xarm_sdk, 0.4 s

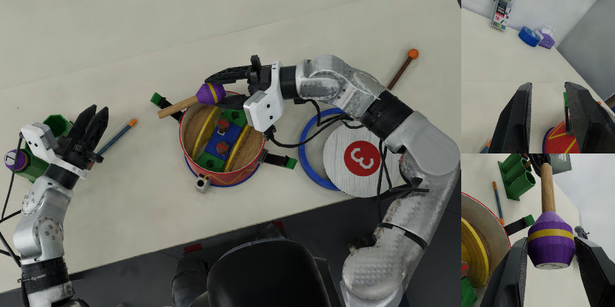R 345 -11 212, 24 92 -32, 64 10 76, 36. L 370 184 171, 77 -63 -5, -49 -65 58, 27. Camera 86 30 932, 21 -5 -98, -24 -97 0
right.set_servo_cartesian([344.8, -11.4, 212.2, 112.8, -34.3, 152.0])
right.set_gripper_position(371)
left.set_servo_cartesian([370.5, 183.8, 171.2, 94.9, -54.6, 46.7])
left.set_gripper_position(278)

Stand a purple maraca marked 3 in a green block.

right.set_servo_cartesian([341.6, -35.6, 214.4, 126.4, -18.7, 150.4])
right.set_gripper_position(0)
left.set_servo_cartesian([374.0, 206.1, 164.4, 108.7, -61.8, 52.9])
left.set_gripper_position(293)
